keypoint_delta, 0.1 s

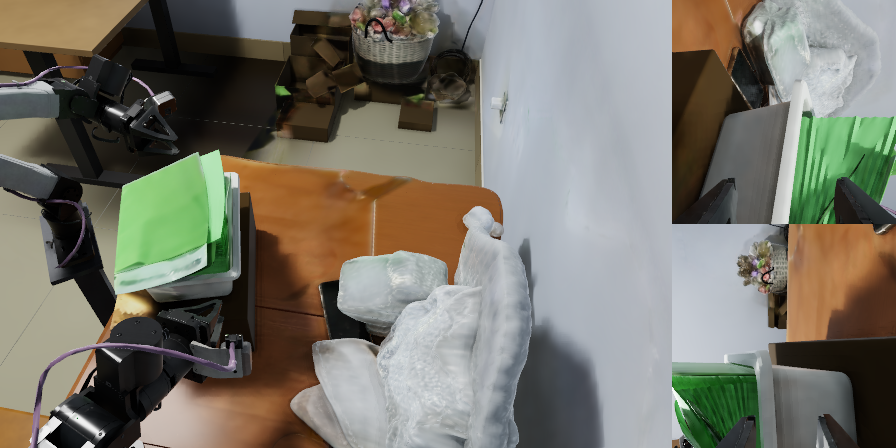R -181 671 432, 37 31 87, -2 94 -33, 23. L -328 660 824, 90 24 -36, 18 -96 -20, 37. Camera 877, 0 74 68, 100 0 0

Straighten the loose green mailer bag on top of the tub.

R501480499500475502504485506 L500485500494475485504486485
